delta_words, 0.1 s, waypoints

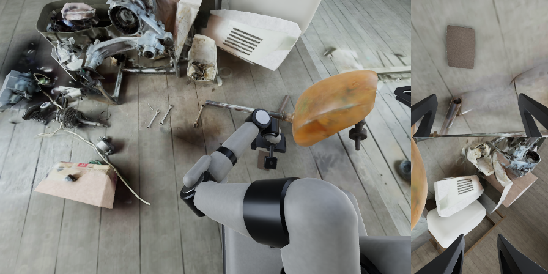R 453 373 273, -54 52 66, -74 -67 -7, 33. L 233 747 284, 2 100 3, -99 2 13, 82. Camera 909, -1 91 41, 100 2 0

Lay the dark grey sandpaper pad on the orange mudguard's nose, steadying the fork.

R left 12 down 12 away 12 ccw 3 tipleft 3 close 1 L right 12 down 24 away 7 cw 1 close 1
